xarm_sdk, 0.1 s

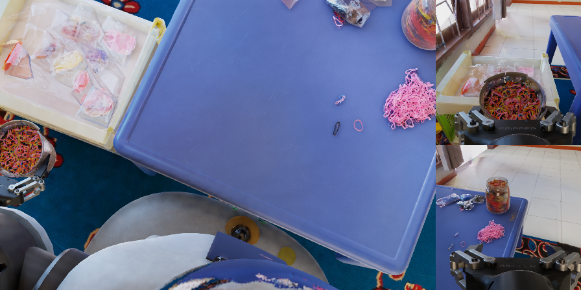R 303 -330 584, 79 21 -58, 26 -96 0, 104. L 108 434 381, 83 11 -54, 14 -99 0, 91. Camera 113 39 1391, 15 7 -99, 41 -91 0
right.set_servo_cartesian([303.1, -329.7, 584.3, 179.6, -54.8, 15.6])
right.set_gripper_position(850)
left.set_servo_cartesian([108.0, 434.1, 380.8, 179.8, -57.3, 8.0])
left.set_gripper_position(748)

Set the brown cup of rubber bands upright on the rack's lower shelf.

left.set_servo_cartesian([100.3, 442.7, 341.3, 179.5, -57.3, 9.2])
left.set_gripper_position(413)
